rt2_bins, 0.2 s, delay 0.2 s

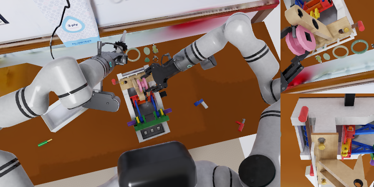R 328 -67 271, -7 70 -71, -99 -11 0, 44. L 420 11 339, 51 -29 -81, 39 92 -8, 17. Camera 118 7 975, 25 -6 -97, -22 -97 0

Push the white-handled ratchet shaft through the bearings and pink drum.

0 127 128 124 130 120 128 255 128 128 128 128 128 128 255
